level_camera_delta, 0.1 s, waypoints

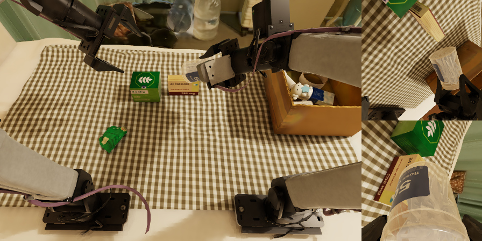R 70 375 403, -67 61 43, -33 -76 56, 60. L -126 301 381, 59 78 20, 49 -54 68, 89. Camera 548, -1 85 53, 100 1 0

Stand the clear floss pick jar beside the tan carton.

R557525508464513457495 L492503502502500504501
